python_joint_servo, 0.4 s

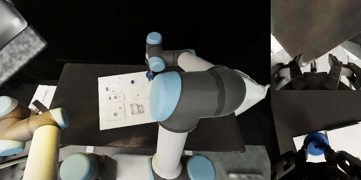R joints -176 -67 103 -126 -90 98, 571 -77 91, 0 0 -100, -100 7 0, 31. L joints -157 -119 143 -113 -90 58, 180 469 143, 0 0 -100, -58 -81 0, 58. Camera -16 2 894, 49 2 -87, 2 -100 -2
right.servo_j([-3.073, -1.178, 1.801, -2.196, -1.571, 1.709])
right.gripper.move(0.031)
left.servo_j([-2.743, -2.084, 2.493, -1.980, -1.576, 1.018])
left.gripper.move(0.058)

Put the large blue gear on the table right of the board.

right.servo_j([-3.399, -1.296, 1.980, -2.256, -1.570, 1.329])
right.gripper.move(0.000)
